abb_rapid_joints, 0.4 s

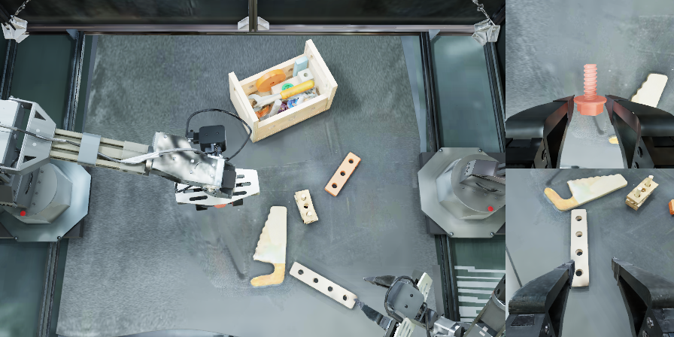R joints 71 11 36 -55 70 135, -213 -213 91, 41 68 -61, 86 -51 0, 39. L joints -7 13 7 4 72 -105, -34 72 121, 6 2 -100, 12 -99 -2, 32. Camera -241 5 1034, 29 0 -96, -1 -100 0
T_ROB_R: MoveAbsJ [71.2,11.1,35.8,-55.3,70.4,134.5], vmax, fine, tool0;
T_ROB_R: g_MoveTo 39.2;
T_ROB_L: MoveAbsJ [-6.5,13.4,6.9,3.8,71.7,-104.5], vmax, fine, tool0;
T_ROB_L: g_MoveTo 32.2;

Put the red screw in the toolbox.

T_ROB_R: MoveAbsJ [71.5,10.5,36.4,-55.3,70.5,134.2], vmax, fine, tool0;
T_ROB_R: g_MoveTo 39.9;
T_ROB_L: MoveAbsJ [3.3,13.7,0.0,6.2,70.8,-47.1], vmax, fine, tool0;
T_ROB_L: g_MoveTo 0.0;
